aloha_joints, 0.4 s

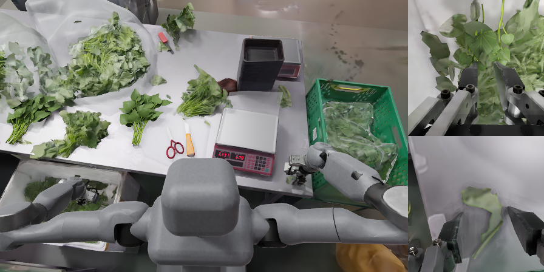R joints -56 -38 -5 123 35 -12 -46, 257 -438 13, 1 0 -100, 100 -9 1, 50. L joints 33 7 52 -93 19 -6 31, 184 640 -217, 4 17 -98, -96 26 1, 19. Camera -86 -6 1095, 47 1 -88, 2 -100 0
[0.579, 0.117, 0.914, -1.625, 0.334, -0.107, 0.541, 0.21, -0.974, -0.658, -0.092, 2.141, 0.615, -0.206, -0.805, 0.57]

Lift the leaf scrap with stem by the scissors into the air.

[0.570, 0.148, 0.903, -1.654, 0.325, -0.113, 0.555, 0.21, -0.979, -0.654, -0.092, 2.139, 0.611, -0.210, -0.802, 0.57]
